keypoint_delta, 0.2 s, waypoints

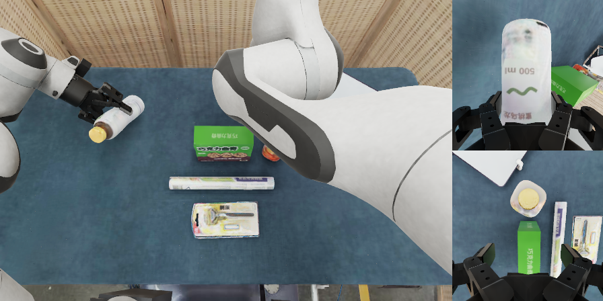R 87 599 353, 0 100 0, 0 0 -100, 85. L -293 729 408, 69 69 -21, 72 -64 29, 59. Camera 855, 1 92 39, 100 -1 0

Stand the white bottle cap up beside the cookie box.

L549495489482505474547439469
